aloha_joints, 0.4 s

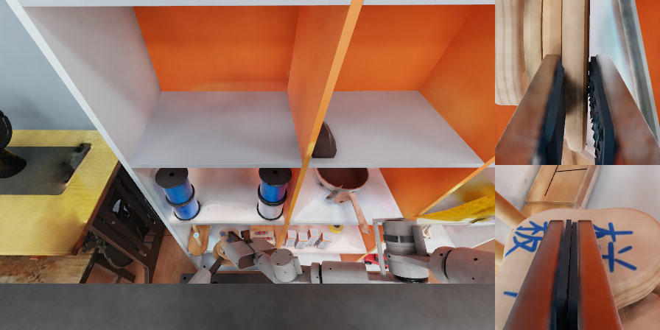R joints -61 100 -4 -56 -33 36 117, 381 66 -155, 63 56 -54, 34 -83 -45, 0. L joints -69 -99 131 -45 -20 -41 122, 308 115 -240, 82 -47 -33, -29 17 -94, 9. Torso joints 13. Base. Camera 62 0 660, 64 0 -77, 0 -100 0
[-1.200, -1.725, 2.281, -0.788, -0.344, -0.722, 2.130, 0.10, -1.066, 1.739, -0.069, -0.974, -0.575, 0.622, 2.037, 0.00, 0.013, 0.000, 0.000, 0.000]

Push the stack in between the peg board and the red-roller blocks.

[-1.269, -1.740, 2.265, -0.754, -0.363, -0.664, 2.132, 0.00, -1.071, 1.790, 0.011, -0.835, -0.621, 0.566, 2.055, 0.00, 0.013, 0.000, 0.000, 0.000]
